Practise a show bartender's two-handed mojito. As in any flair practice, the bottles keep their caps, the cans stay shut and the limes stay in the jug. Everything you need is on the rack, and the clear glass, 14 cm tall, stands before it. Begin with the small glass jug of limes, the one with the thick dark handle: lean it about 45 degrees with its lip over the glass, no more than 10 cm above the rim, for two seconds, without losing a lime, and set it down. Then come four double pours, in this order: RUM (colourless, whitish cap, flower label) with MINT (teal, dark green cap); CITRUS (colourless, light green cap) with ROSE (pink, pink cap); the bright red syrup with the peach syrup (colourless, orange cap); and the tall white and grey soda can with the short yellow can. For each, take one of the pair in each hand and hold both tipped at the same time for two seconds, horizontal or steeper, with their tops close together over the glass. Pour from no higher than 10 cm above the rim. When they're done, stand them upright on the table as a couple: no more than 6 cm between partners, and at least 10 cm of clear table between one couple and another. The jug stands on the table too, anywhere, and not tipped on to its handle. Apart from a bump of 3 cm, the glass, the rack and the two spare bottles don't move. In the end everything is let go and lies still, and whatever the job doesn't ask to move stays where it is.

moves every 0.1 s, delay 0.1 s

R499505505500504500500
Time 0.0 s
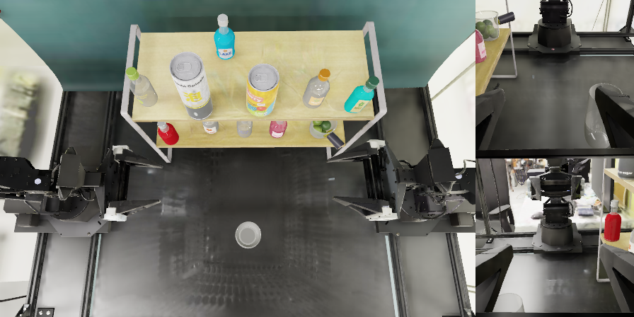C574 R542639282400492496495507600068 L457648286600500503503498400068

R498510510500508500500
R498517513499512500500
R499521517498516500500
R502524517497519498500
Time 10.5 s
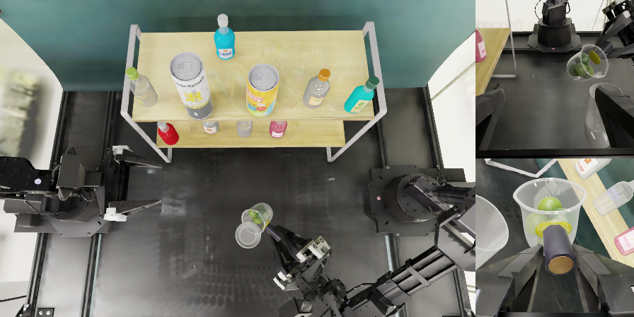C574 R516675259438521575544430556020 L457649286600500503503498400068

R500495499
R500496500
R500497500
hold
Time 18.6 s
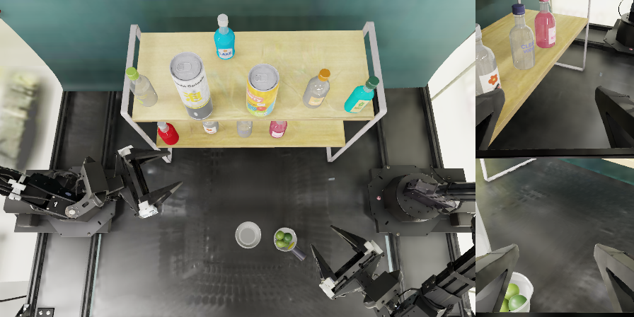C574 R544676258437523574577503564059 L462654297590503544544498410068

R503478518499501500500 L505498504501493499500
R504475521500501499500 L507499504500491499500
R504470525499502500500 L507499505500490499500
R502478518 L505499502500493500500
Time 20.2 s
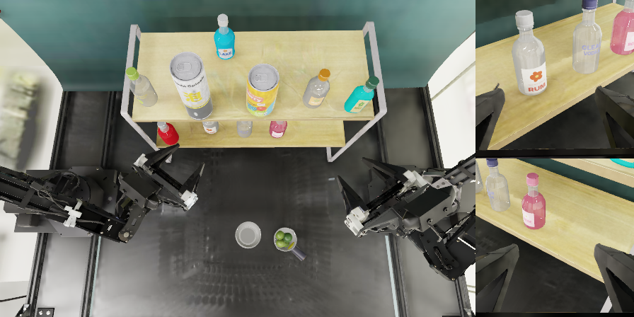C574 R551641289447532578583502556059 L468659306556505583583501444068

R500477514499503501500 L506499508499489499500
R499478512499503502500 L506499508500489499500
R499476513499503501500 L507500510500486499500
R501473516498504501500 L508501512499483499500
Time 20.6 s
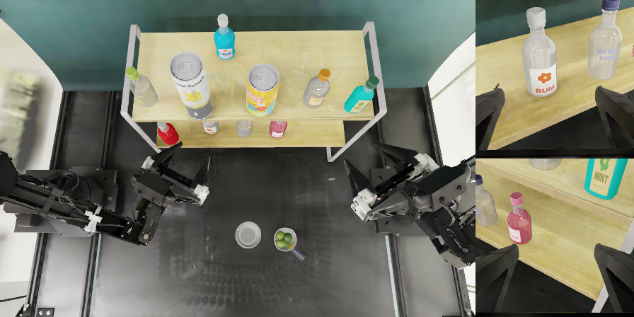C574 R553634296450534579585503552059 L470661308542506591591500458068

R500475516498505501500 L507500512499483499500
R499478513499504500500 L507499512500484499500
R499480510499504500500 L506498511500485499500
R497486505 L504497508500490499500
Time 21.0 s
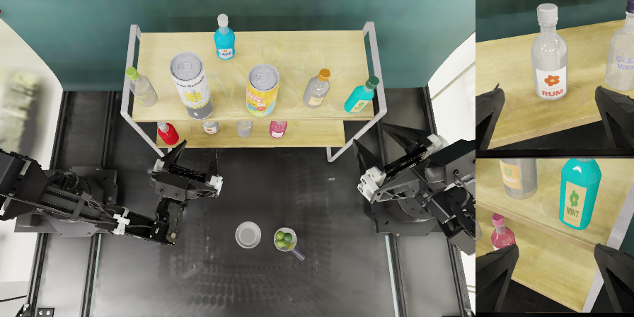C574 R555627302455537581588503547059 L472663312523507597597501477068

R496488504499502501500 L504496507500492499500
R496488505 L504496506499492499500
R496489504500502500500 L503495507500492498500
R496490503 L503494506500493498500
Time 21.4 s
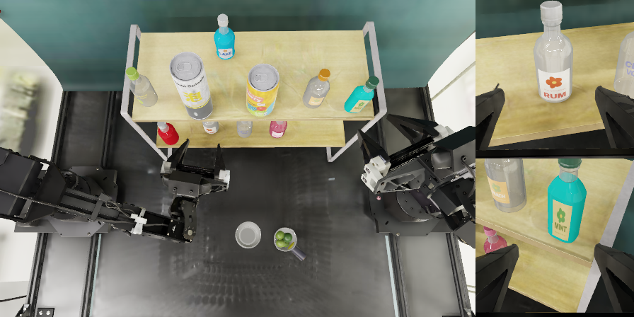C574 R556623305458538582590504544059 L473664313511507599599502489068

R496491503500502501500 L503494505500494498500
R495491503 L503495505500494499500
R495490503500501501500 L503495505500495499500
R496490503499501501500 L502494505500495498500
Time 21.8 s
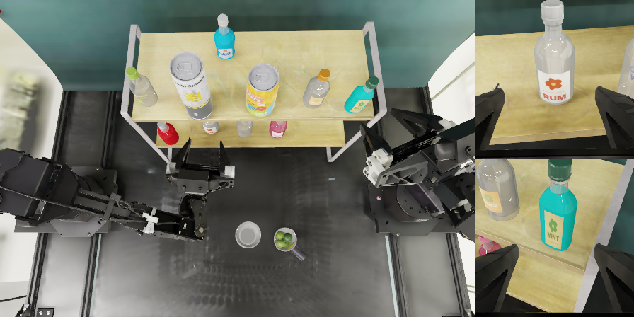C574 R557621307460539583591504542059 L474665315503507600600502496068

R494493501 L501494504500497498500
R493495499 L501492503
R492496497 L500492502
R492496497 L500492501
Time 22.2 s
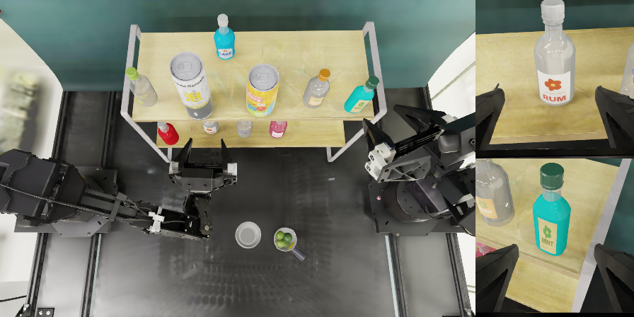C574 R558620308461540583591504540059 L474665315500507600600502500068

R492496497 L500492502
R492496497 L500493502
R494497498 L500493501
R496498499 L500494500
R498498500 L499495500
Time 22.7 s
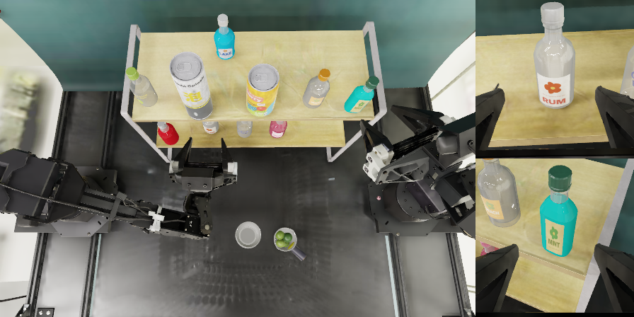C574 R556620308460540583591505541059 L474664316500507600600501500068

L500497500
hold
hold
hold
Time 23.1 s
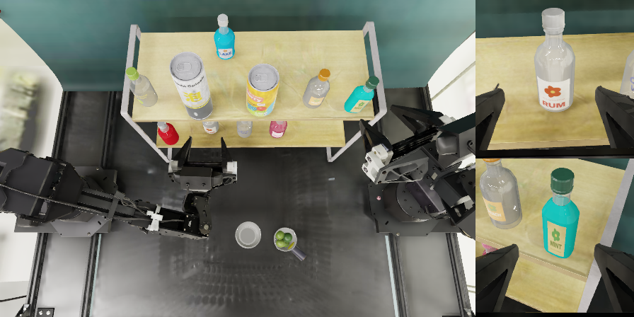C574 R556619308460539583591505541059 L474663316500507600600500500068

R499502505 L500501504500500500492
R497504510501501499500 L501504509500500500492
R497507516 L502506514
R497510518 L502508517
R496513519500501499500 L501510518
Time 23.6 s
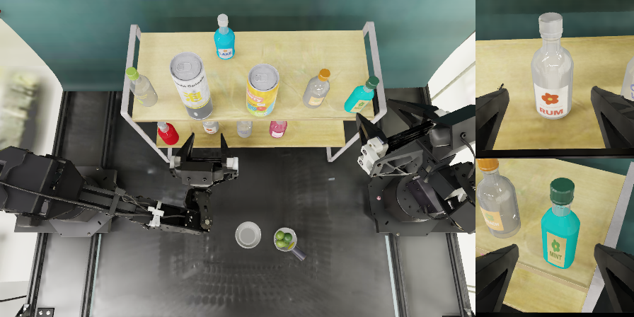C574 R554620311461538584591505540059 L475663319500507600600500500061

R496513517 L501511518
R498510512 L500510512
R498509509 L500511510
R497509509499500499500 L500511509
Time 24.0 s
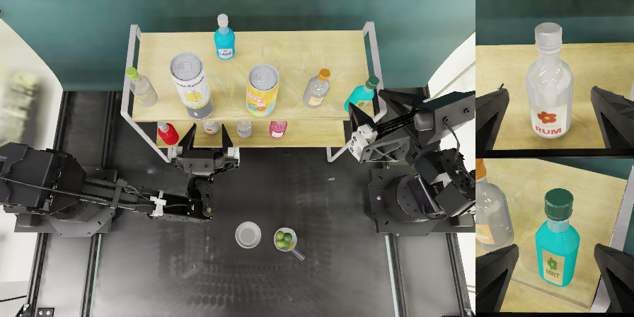C574 R553622317462538584592505539059 L476664324500507600600498500061

R498509508 L500512509
R499508507 L499512509
R498509506500501499500 L499512507
R498509506 L499513507
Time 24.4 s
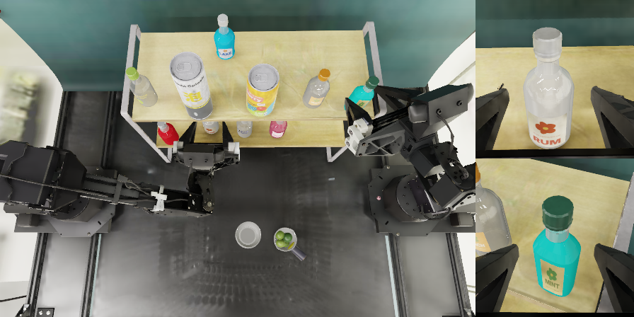C574 R552623320462539584592505539059 L476664327500507600600498500061

R498508507 L499512508
R499508507 L499513508500500503500
R500507505 L500512505
R501507502 L499512502
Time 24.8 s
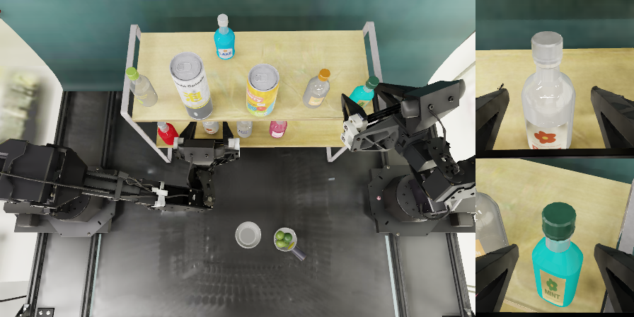C574 R551624323463538585592505538059 L476665330500508600600498500061

R500506499 L499511500
R501506499 L499511500
R500505499 L499510500
R501505500 L499511500
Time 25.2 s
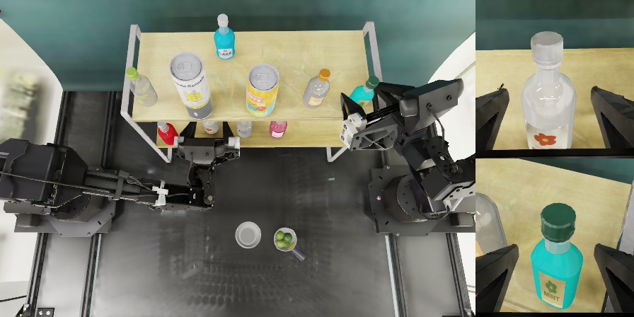C574 R551625323463538585592505538059 L476666330500508600600498500061

R501503499 L499508500
R500503499 L499505500
R500502499 L499502500
L500501499
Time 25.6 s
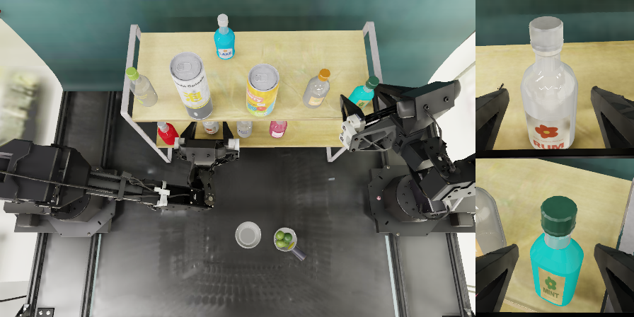C574 R551626323464539585592504538059 L476668330500508600600500500061

hold
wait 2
R500500500500501500460 L500500500500500500460
R500500500500501500460 L500500499500500500460
R500499500500500500460 L500500500500500500460
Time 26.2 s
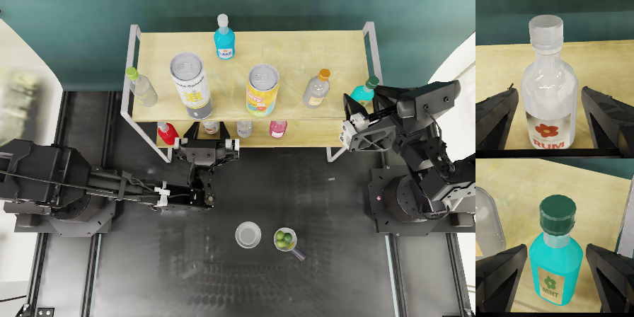C574 R551626323464539585593504537039 L476668330500508600600500500041

R499499500500499500469 L501499499500500500465
R499499500500500500469 L500500500500500500466
R500499500500500500469 L500500500500500500466
R500496499 L500497499
R500493498 L500494498
R501488493 L499491493
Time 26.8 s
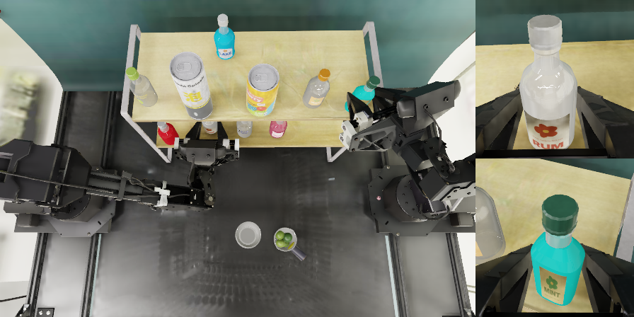C574 R551626323464539585593504537032 L475668330500508600600500500036

R503483488 L500487487
R499486481502497498490 L502485481501502503490
R494490478504495495490 L503483478501505505490
R488497474506493491490 L504482477503508508490
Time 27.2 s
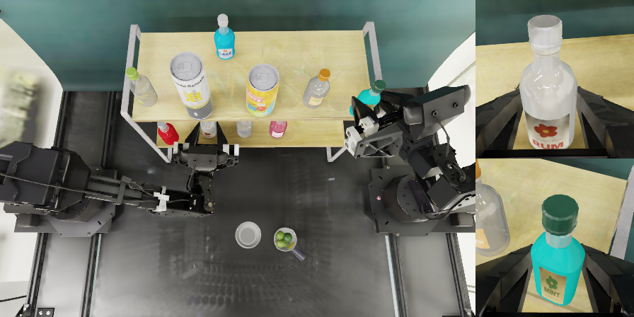C574 R552623318464540585592501539032 L475667326500507600600506500036

R486500472508492488490 L504483477503509511490
R484505471510491486490 L503485476505510514490
R482508470511490485490 L503488476506510516490
R480514471512490484490 L504489474506511517490
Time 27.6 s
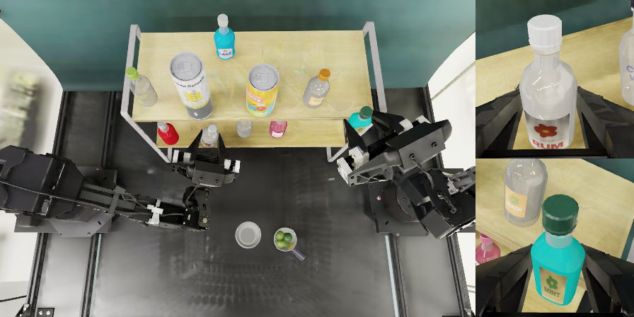C574 R547625308461537584586483547032 L477664319509504599596524490036

R479519473512490484490 L503491474506511517490
R487514484508494489490 L502491483504507509490
R487515485508494490490 L502492484504507509490
R484518483510493488490 L503493482505508512490
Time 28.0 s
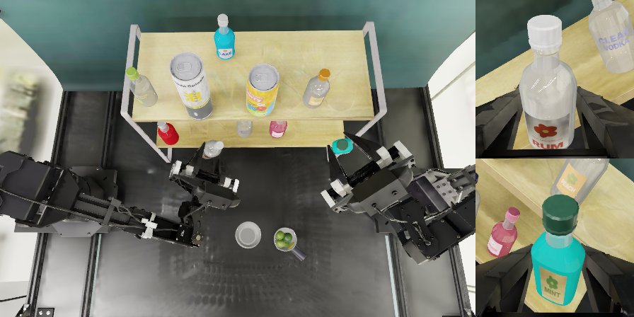C574 R541632299458534584576463553032 L480664311519502598588544482036

R487515486508494490490 L502492485504506509490
R486517485508494490490 L504493481504507509490
R483521484510494488490 L504495480506508512490
R486517486508494490490 L503496483505507510490
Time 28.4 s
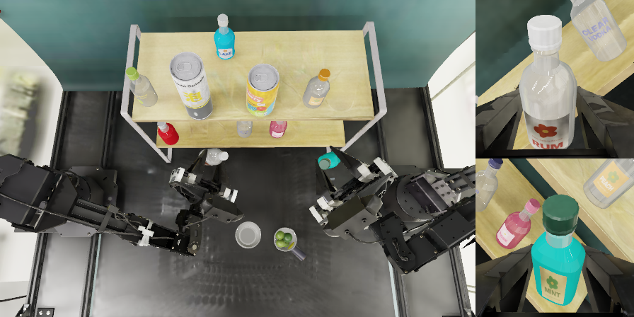C574 R536639293457531584566447553032 L481663305526501596578559478036

R485519486509494489490 L504498482505507511490
R482521485510493488490 L504500481506508513490
R486517488508495490490 L504500483505507510490
R485518488509494490490 L505502481505507511490
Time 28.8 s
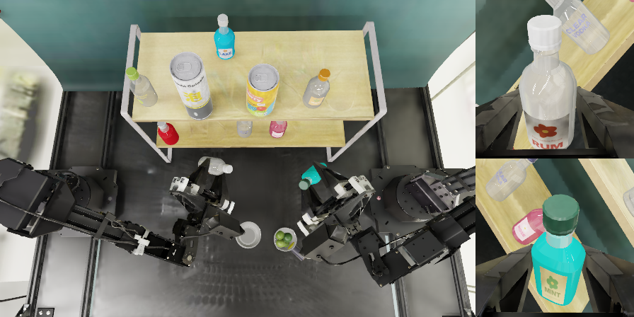C574 R530647288455529584553432551032 L483663299534500594566571476036

R483521487510493488490 L506502479507508514490
R487516490508495491490 L505501483505507511490
R487517489508494490490 L506502482505508511490
R484520488511493487490 L507504480507509514490
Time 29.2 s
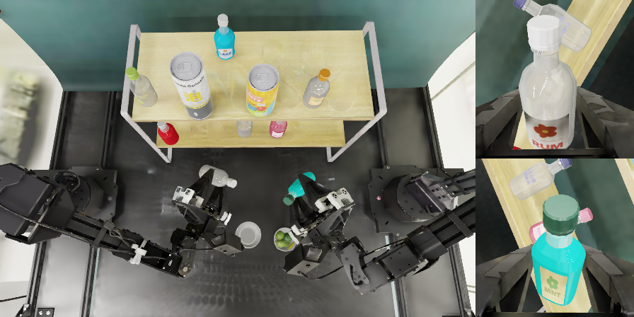C574 R525655284453527584539421547032 L485664293541501591551583476036

R482522486512492485490 L508504476508510517490
R482522487513492485490 L508505474508511517490
R483517489512491485490 L508504475508511517490
R484514490512491485490 L508504477508511517490
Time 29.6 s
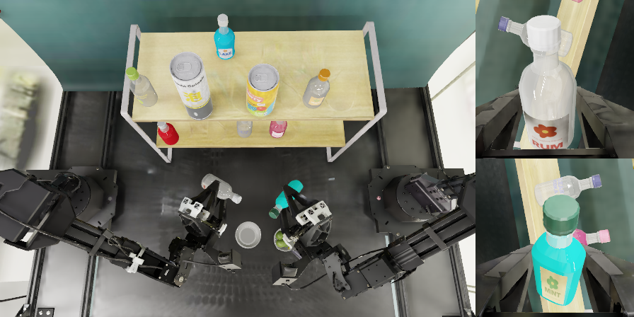C574 R519665280450523583517408536032 L488667286550503586529594480036

R486511491512491486490 L507503478509510516490
R488509492511492487490 L507503479509510515490
R493503495507495493490 L506502485505507510490
R494502496507495493490 L506500487505507509490
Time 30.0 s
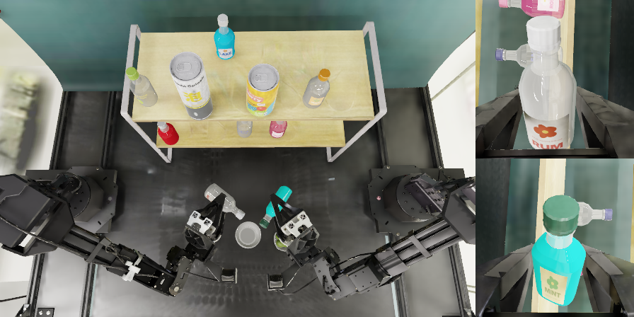C574 R515671277445521581495403522032 L491669279558506581505599489036

R494501497508494492490 L506501488506508510490
R495501497507494492490 L505500488505507508490
R496500499507495493490 L504501489505507508490
R497501500507496493490 L504500489505507509490
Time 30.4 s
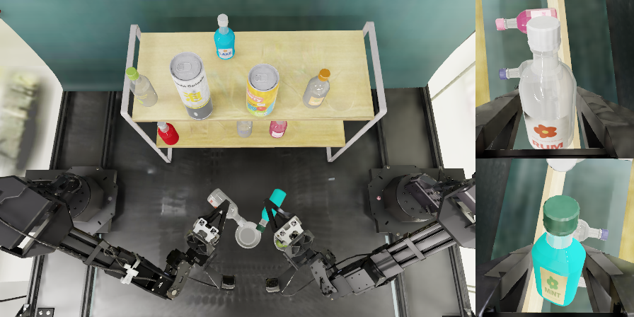C574 R513673275442520579482402512032 L493670275563509577491600495036

R498501500507496493490 L504499490505507508490
R498501501507496494490 L503499490505507508490
R497502500507495494490 L502498491505507507490
R499499502504497496490 L502496494503505504490
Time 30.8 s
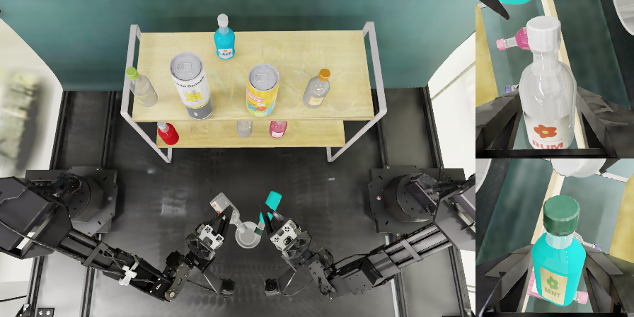C574 R511676274438519577472404501032 L494673272567512573478598504036

R501496503 L501495496
R503495505 L501493498
R503495505 L501492497
R503495505 L500493498
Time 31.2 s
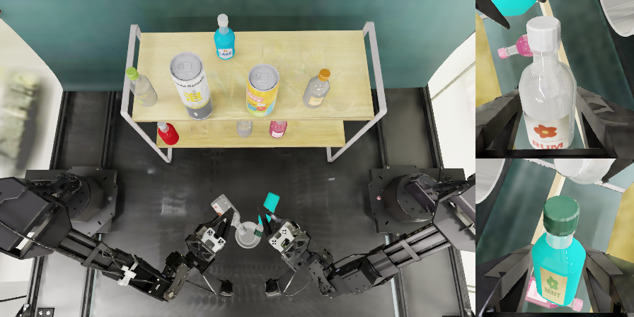C574 R511677274437519575469405498032 L495673271569513572475596507036

R502494504 L500493497
R502494504 L500493498
R502494503 L500494499
R501495503 L500497500
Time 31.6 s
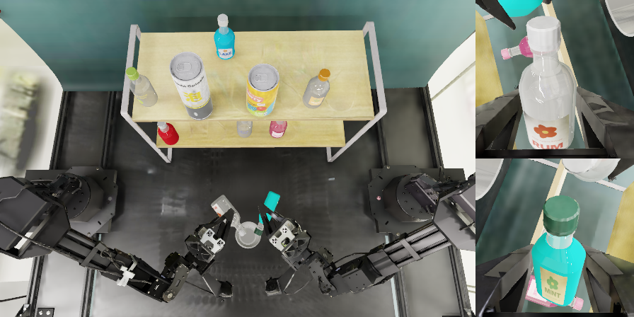C574 R511676274437519576469405498032 L495672271569513571476597507036

R500497500
hold
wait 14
R497499497497500503490 L496501498497500497490
R493497493494501506490 L492502496494500494490
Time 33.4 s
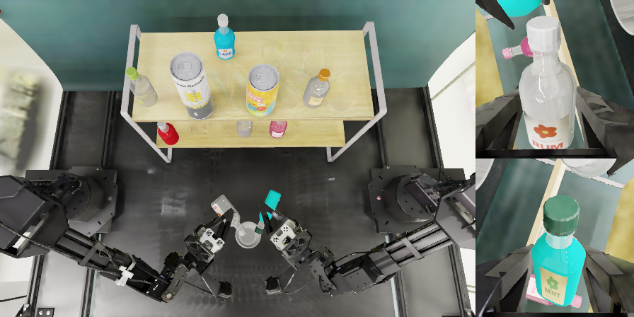C574 R511675275438518576470405499032 L494672271570513571477597505036

R487497488490501509490 L486502493492500491490
R483498483487500510490 L482503490490500490490
R480501479485500511490 L479505488487500488490
R478501475484499512490 L476506488486501487490
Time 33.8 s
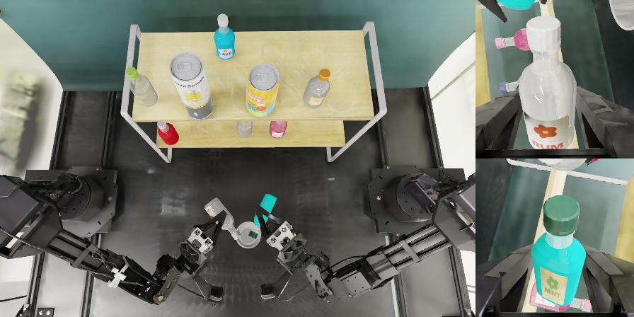C574 R507673271437521575481402512032 L490672269571512569489599494036

R475502472483499513490 L474507488485500486490
R473503471482500513490 L472508488485500486490
R471505471482500512490 L472509487485500486490
R470505470482500513490 L472510487485501486490
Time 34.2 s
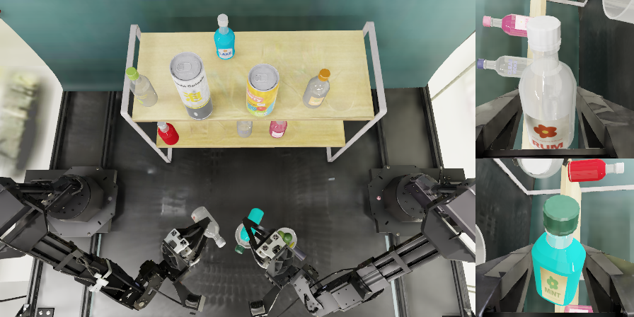C574 R499673262434527570497406533032 L481674265574511567509596474036

R470506470482499513490 L472511487485501487490
R470508469481499513490 L472513486485500487490
R470512470481500512490 L475514486485500487490
R470514470481500512490 L476515487485500488490
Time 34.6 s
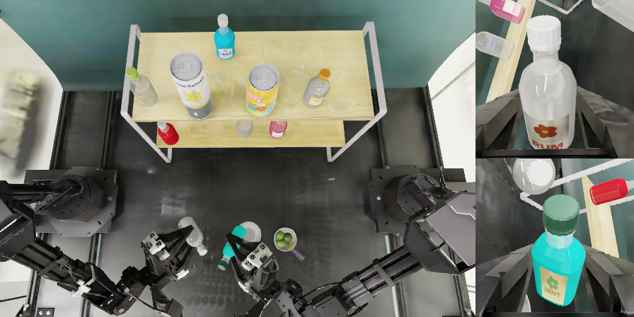C574 R489675252430531564512417554032 L471677260577510563527585454036

R471517473481500512490 L478518489485500488490
R471519476481500513490 L480520489486500488490
R473522478481500512490 L483523489487501489490
R473523481481500512490 L485523490487500490490
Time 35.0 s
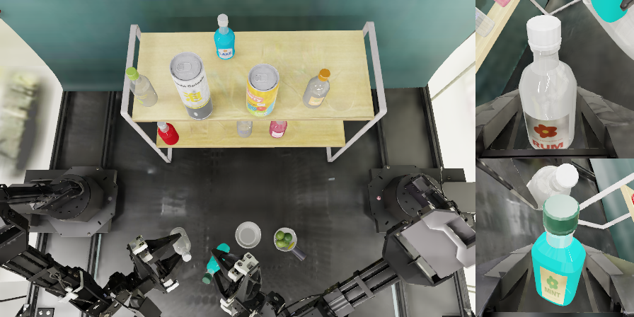C574 R479681243426535557525435572032 L464681256579509560541565436036

R475524484481501512490 L487524491486500490490
R476525487481501512490 L487525492486500490490
R479526492481501511490 L488525493487500490490
R481525494481501511490 L490526494487500490490
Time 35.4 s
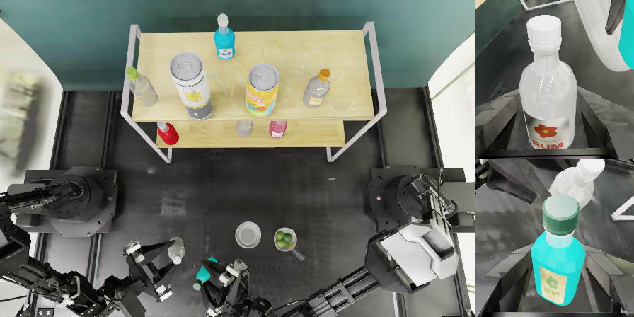C574 R472690237422538549534459585032 L459687252581509558550541424036

R484525498482502510490 L491527496487500490490
R487525500482502510490 L492526498487499491490
R490523503483501509490 L494525499489500492490
R492523506485501508490 L494525499491500493490
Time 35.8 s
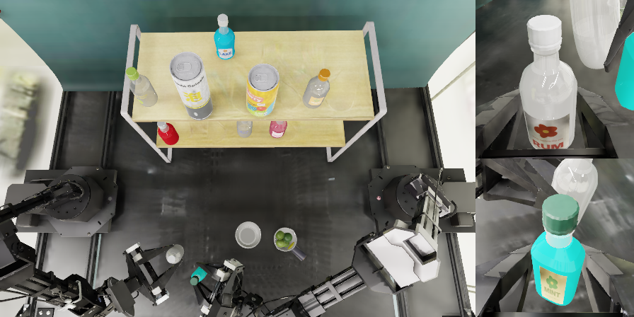C574 R467698235418539542541486590032 L457695250582508556555514418036

R496524509488501505490 L496525500493500495490
R498524510491500503490 L497524501495500496490
R499517507496499502490 L498518503
R500515505 L498517503
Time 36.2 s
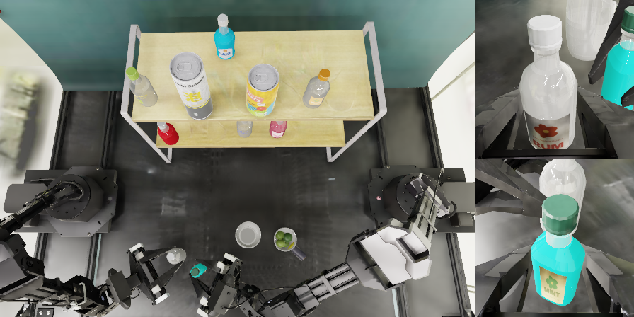C574 R466705237416540538543505590032 L456701250583508555555498417036

R501515501 L498517502504500502490
R500514502 L498515502504499502490
R500512501 L498513501503499501490
R500512502 L498514502503499501490
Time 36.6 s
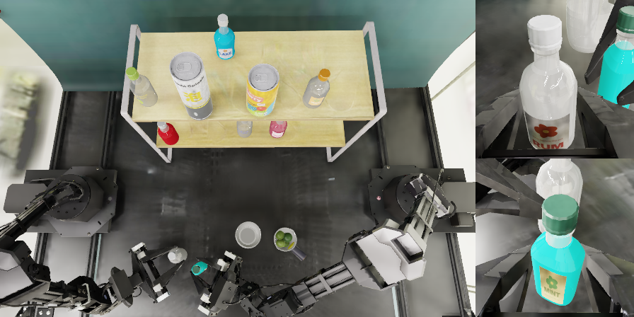C574 R466708238416539537542506590032 L456705250583508555555497417036

R501512501 L498514502503500501490
R500511501 L498514503504500502490
R500511502 L498514502504500502490
R500508501 L498511502504499502490
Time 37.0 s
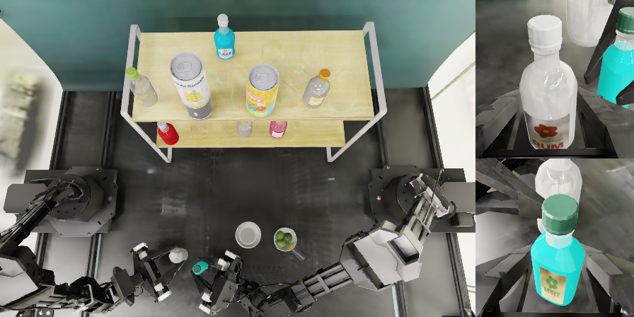C574 R466711238416539537542505590032 L456708250583508555555497417036

R500505500 L498507502503499501490
R501505501 L498506502503499501490
R501506502 L497506503504499501490
R501505502 L497506503504499502490
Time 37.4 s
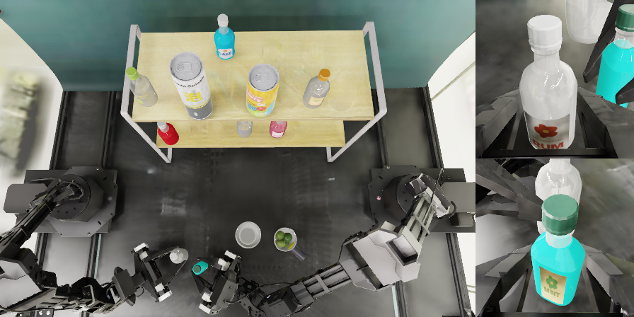C574 R466712238415539537542505591032 L456709249583508555555497417036

R501505502 L498505503503500502490
R501505502 L498503502
R501505502 L498502501
R501505502 L499502502
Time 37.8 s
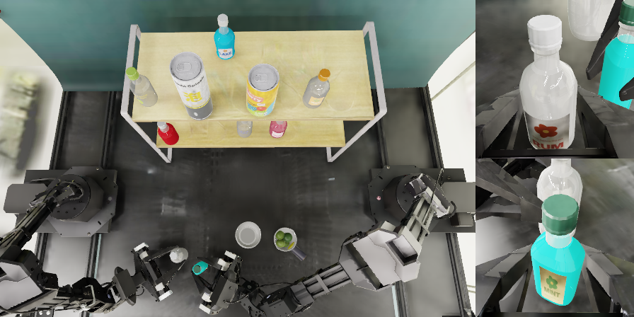C574 R466712237415538537542505591032 L456710250583508555556498417036

R501505502
R501504502
R501504501
R501505502
R501504501
R500504502
R501503502
R501503502500501499531 L500500500501500500526
R501503502500501499531 L500500501501500500526
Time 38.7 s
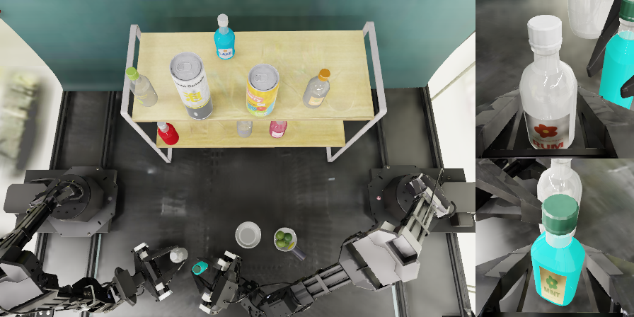C574 R466712237415539537542505591034 L456710250583508555555500417037

R500502500500500499525 L500500500500499499521
R498496500500500500506
R498494499
R499494498
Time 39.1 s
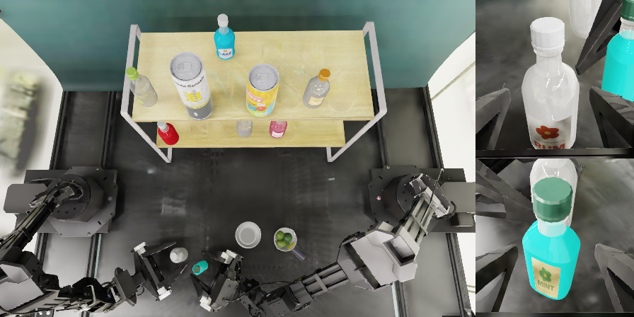C574 R466715238417541538543504590060 L456710250583507555556500417059

R499495498
R501490497 L498496498
R503486497 L496492497
R507474494 L493481493
R510463492 L490471492
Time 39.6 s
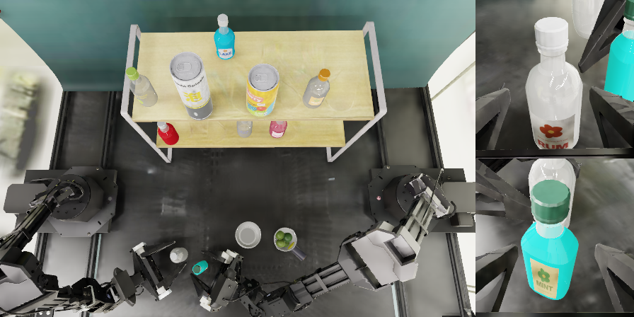C574 R467713239417541538543503590060 L455709250582507556556501417059

R518449485499502502500 L493453497498500500500
R525442480499505502500 L498440502498499500500
R533439489499508502500 L501435515497496500500
R537439501499509502500 L500437528497495500500
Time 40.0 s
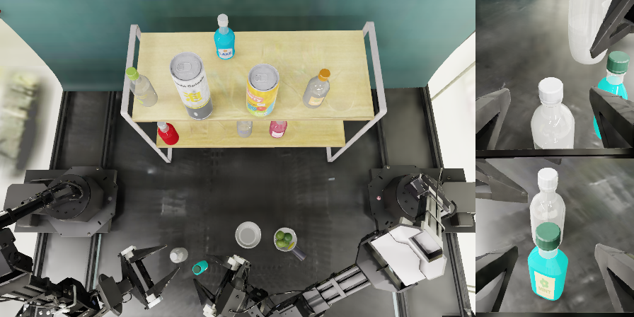C574 R472698236418540542547503588060 L453693249582508556556501417059

R535454516499509502500 L500448533497494500500
R530466525500508502500 L500458531498494500500
R527476527500507501500 L500464528498495501500
R519484520500504501500 L500474520499496500500
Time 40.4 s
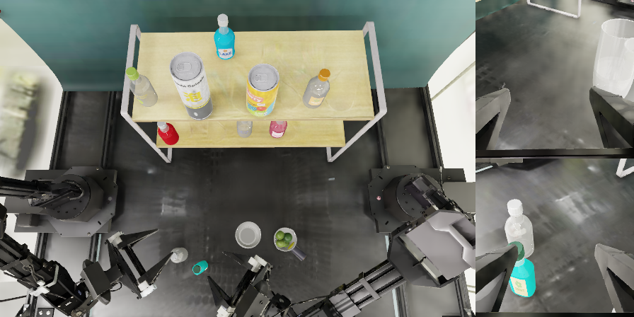C574 R483683241422538550555504583060 L452676259578510562562500422059

R518486523500505501500 L500475521499496500500
R521488529500505501500 L499472523499496501500
R523487534500506502500 L499468527499495501500
R517489525500505502500 L500477521499496500500
